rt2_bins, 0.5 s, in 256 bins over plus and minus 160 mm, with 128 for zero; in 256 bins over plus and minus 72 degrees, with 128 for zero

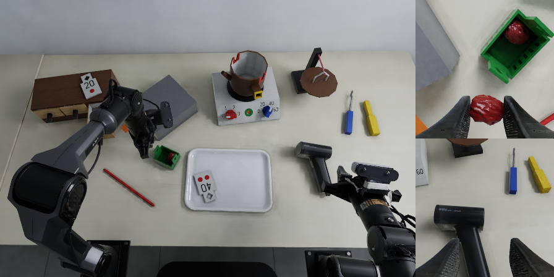R 225 -325 177, 78 -7 -62, -10 -100 0, 45. L 330 215 103, 1 -1 -100, -97 -25 -1, 31. Camera 0 -1 855, 41 5 -91, 5 -100 -3

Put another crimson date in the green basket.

0 128 128 128 128 128 128 135 111 112 118 129 132 95 186
